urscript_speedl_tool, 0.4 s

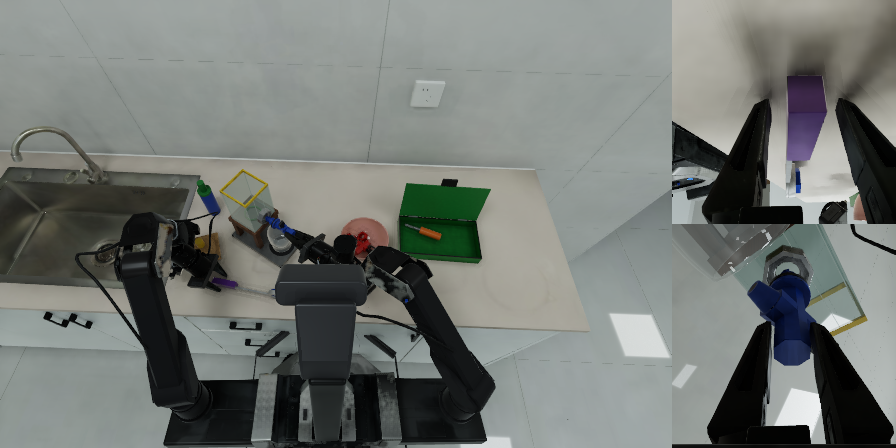R -117 842 484, -83 -1 56, -46 -55 -69, 20. L -335 965 392, 37 93 -8, 21 0 98, 40. Camera 981, 1 85 52, 100 -1 0

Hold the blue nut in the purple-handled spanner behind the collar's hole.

speedl(in_tool([0.000, 0.000, 0.000, 0.00, 0.00, 0.00]), a=5) # right
rq_move(255) # right
speedl(in_tool([-0.001, 0.001, -0.001, 0.00, 0.00, 0.00]), a=5) # left
rq_move(171) # left
